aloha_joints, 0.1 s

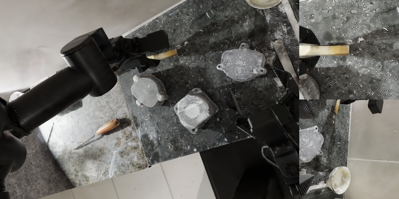R joints 57 -11 -3 -143 -7 21 4, 279 -216 165, 83 14 -54, 16 -99 -2, 103. L joints 97 169 61 -76 40 47 -36, 449 52 45, 0 0 -100, -99 15 0, 21. Camera 246 -295 851, 9 45 -89, -31 -83 -46
[1.693, 2.951, 1.057, -1.329, 0.699, 0.825, -0.624, 0.21, 1.003, -0.184, -0.045, -2.488, -0.118, 0.369, 0.062, 1.00]

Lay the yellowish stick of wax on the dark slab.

[1.699, 2.954, 1.057, -1.320, 0.697, 0.822, -0.624, 0.09, 1.003, -0.184, -0.045, -2.488, -0.118, 0.369, 0.062, 1.00]
